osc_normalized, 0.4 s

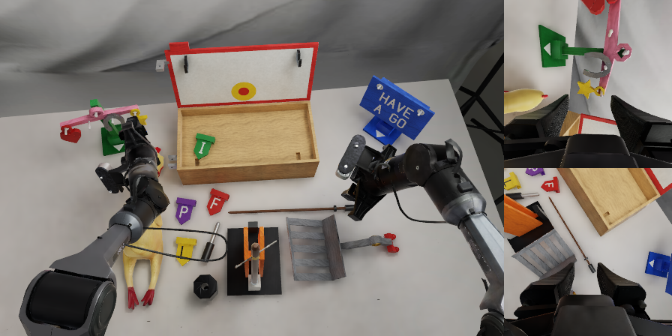R 381 -200 165, 24 28 -93, 81 -58 3, 36. L 561 248 137, 93 20 -32, 30 12 95, 68. Camera 94 30 899, 43 -4 -90, -9 -100 0

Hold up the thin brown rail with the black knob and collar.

[0.042, -0.098, -0.214, -0.248, 0.077, 0.346, 0.30, -0.001, -0.003, 0.001, 0.000, 0.000, 0.000, -0.37]
